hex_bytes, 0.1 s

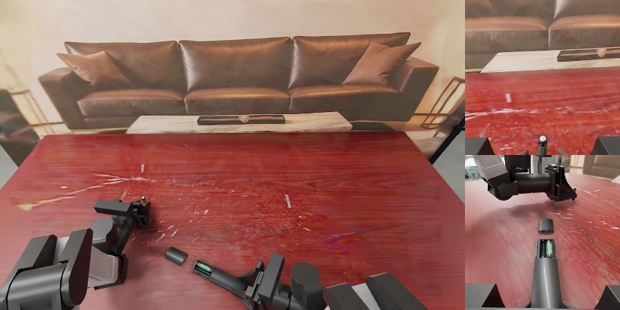R 17 695 240, -88 25 41, 43 0 90, 33. L -288 682 487, 16 2 99, 99 -1 -16, 33. Camera 703, 0 69 73, 100 0 0

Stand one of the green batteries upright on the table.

7F9800802800800800BB98698017EE8008008008CD
